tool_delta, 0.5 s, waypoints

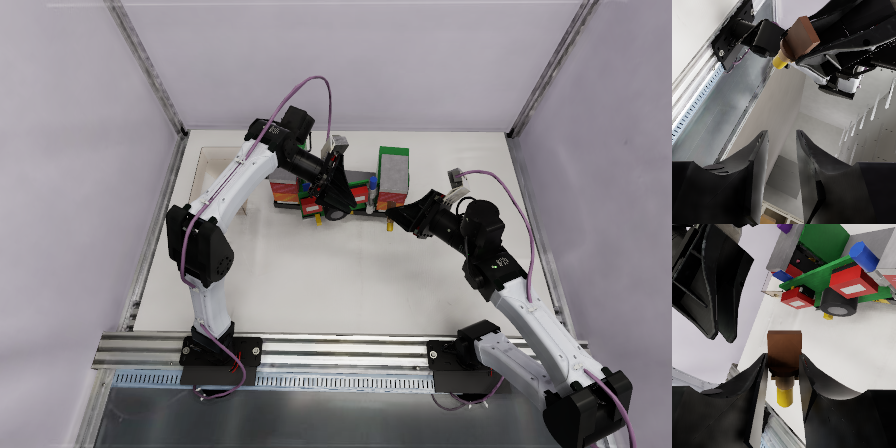R 128 686 424, -68 16 72, 55 76 35, 26. L 26 662 433, 88 38 -29, 40 -91 1, 24. Camera 956, 0 87 50, 100 1 0

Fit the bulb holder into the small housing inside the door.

R487490491500467456474 L493503504500499499499
